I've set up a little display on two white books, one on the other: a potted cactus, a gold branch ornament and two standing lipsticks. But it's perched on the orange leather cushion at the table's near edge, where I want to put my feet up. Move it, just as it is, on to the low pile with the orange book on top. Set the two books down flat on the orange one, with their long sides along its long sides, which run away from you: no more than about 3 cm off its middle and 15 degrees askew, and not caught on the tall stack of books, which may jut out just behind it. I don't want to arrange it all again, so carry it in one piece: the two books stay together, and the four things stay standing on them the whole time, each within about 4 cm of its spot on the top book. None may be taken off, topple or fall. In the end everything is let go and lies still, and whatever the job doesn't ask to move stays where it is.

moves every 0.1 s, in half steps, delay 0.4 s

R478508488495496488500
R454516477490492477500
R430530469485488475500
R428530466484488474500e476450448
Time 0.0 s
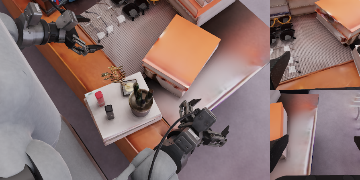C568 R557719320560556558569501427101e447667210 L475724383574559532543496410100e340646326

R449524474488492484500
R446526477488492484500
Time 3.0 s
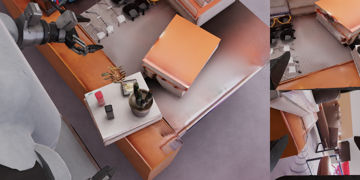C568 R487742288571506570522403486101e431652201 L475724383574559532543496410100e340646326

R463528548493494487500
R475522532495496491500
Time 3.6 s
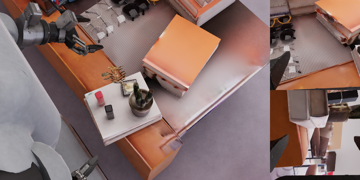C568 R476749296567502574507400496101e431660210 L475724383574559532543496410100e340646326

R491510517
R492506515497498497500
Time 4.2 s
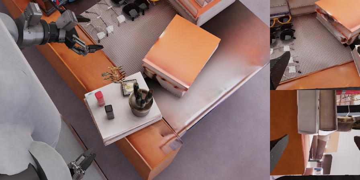C568 R473752302565500576502400499101e433665215 L475724383574559532543496410100e340646326

R494502505
hold
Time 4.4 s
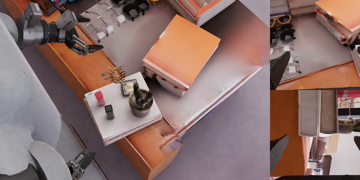C568 R472753303565500576501400500101e434666217 L475724383574559532543496410100e340646326

hold
hold
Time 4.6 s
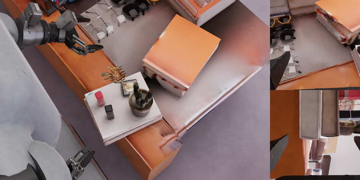C568 R472754304565500576500400500101e435667218 L475724383574559532543496410100e340646326

hold
R507500504
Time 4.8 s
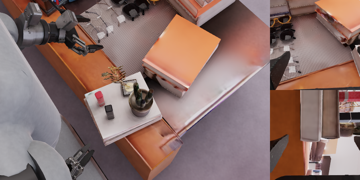C568 R472754305564500576500400500101e435667218 L475724383574559532543496410100e340646326

R511500509
R525500524
R533500532
R538496538
R534496539e528512504
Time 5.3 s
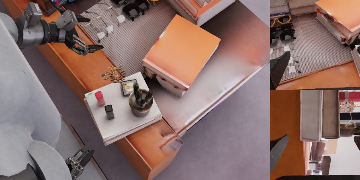C568 R472754305564500577500400500101e435667218 L475724383574559532543496410100e340646326

R532496541e530514505
R527496541
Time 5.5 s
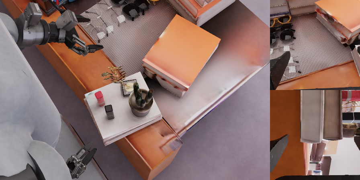C568 R475754308565500576500400500101e437668218 L475724383574559532543496410100e340646326

R518496525
R512498516
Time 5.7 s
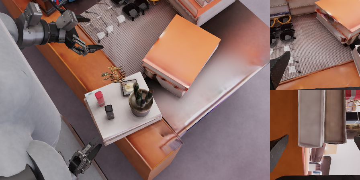C568 R479754311565500576500400500101e439669218 L475724383574559532543496410100e340646326

R508500514
R508498512500500500460
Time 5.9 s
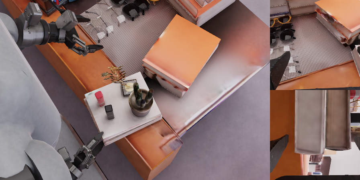C568 R482754315564500576500400500101e441670219 L475724383574559532543496410100e340646326

R501498507500500500460e510504499
R498500504500500500460
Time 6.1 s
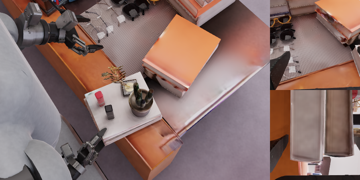C568 R483754316564500576500400500101e442671219 L475724383574559532543496410100e340646326

R497500503500498500460
R499500501500498500460
